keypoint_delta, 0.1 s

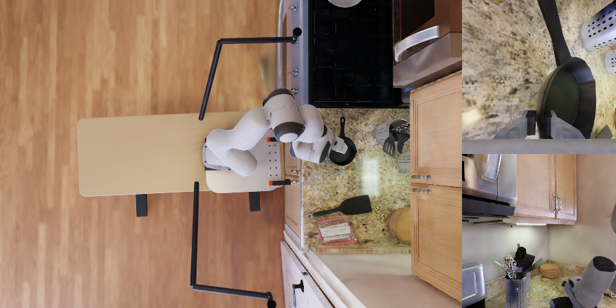R 512 1920 107, 39 90 -18, 80 -43 -42, 7. Camera 1995, 0 100 3, 100 0 0

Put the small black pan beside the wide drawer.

R491525516508496491496501498
